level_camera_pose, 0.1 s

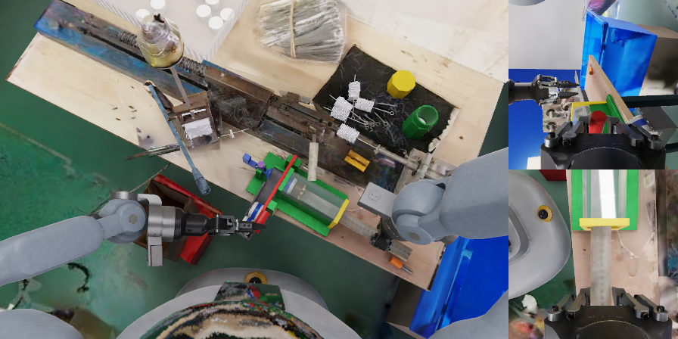R 274 969 115, 2 100 -1, 51 0 86, 30. L 11 957 129, 96 28 0, -28 96 1, 26. Camera 1044, 0 96 27, 100 0 0
R569742279502600499551500586030 L503739282596528500472596501026

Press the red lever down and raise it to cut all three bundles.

R569742279502600499551500586015 L503738284596528501472596496025
